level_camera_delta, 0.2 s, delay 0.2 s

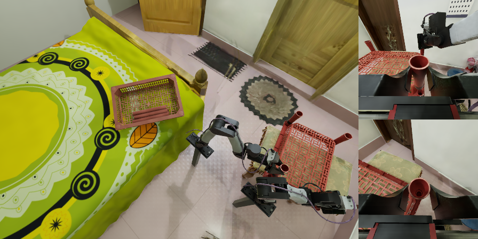R 842 1067 61, 94 32 -12, -12 0 -99, 57. L 584 998 232, 86 -21 -46, -47 0 -88, 39. Camera 1220, 0 87 49, 100 0 0

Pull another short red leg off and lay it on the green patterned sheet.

R500500500500500500443 L513486616478477511461
